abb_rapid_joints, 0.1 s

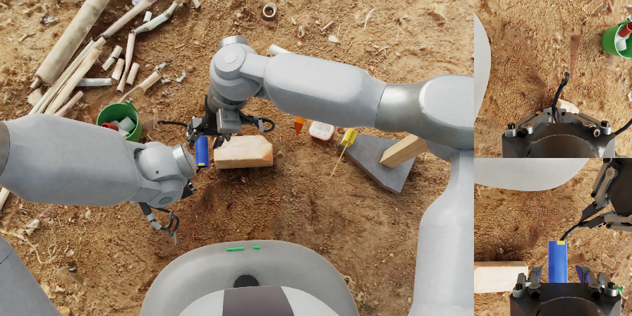R joints 27 76 -75 79 -3 31 -58, 425 101 327, -18 28 -94, -7 95 29, 54. L joints -64 -65 124 -126 69 -27 21, 350 138 329, 19 -4 -98, 90 42 15, 6. Camera 148 25 1255, 26 0 -97, -2 -100 0
T_ROB_R: MoveAbsJ [27.3,75.7,-75.1,79.4,-3.0,30.8,-58.1], vmax, fine, tool0;
T_ROB_R: g_MoveTo 53.9;
T_ROB_L: MoveAbsJ [-64.0,-65.3,124.3,-125.7,69.2,-26.7,20.8], vmax, fine, tool0;
T_ROB_L: g_MoveTo 5.9;

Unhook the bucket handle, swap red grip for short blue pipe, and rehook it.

T_ROB_R: MoveAbsJ [30.8,73.5,-73.9,81.2,0.4,31.5,-60.8], vmax, fine, tool0;
T_ROB_R: g_MoveTo 55.2;
T_ROB_L: g_MoveTo 0.0;
